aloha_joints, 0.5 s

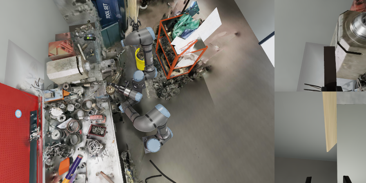R joints -171 -118 -115 -98 -71 -6, -111 -1082 1133, -20 -86 47, 98 -19 8, 39. L joints -153 -114 -115 48 116 81, 292 -260 1211, 80 -61 -2, -11 -10 -99, 14. Camera 125 226 2312, -6 -31 -95, -98 19 0
[-2.666, -1.998, -2.005, 0.839, 2.022, 1.406, 0.16, -2.986, -2.059, -2.003, -1.702, -1.233, -0.102, 0.45]

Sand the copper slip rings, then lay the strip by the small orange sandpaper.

[-2.697, -2.061, -1.953, 0.853, 2.002, 1.425, 0.00, -2.964, -1.947, -1.951, -1.665, -1.113, -0.138, 0.46]
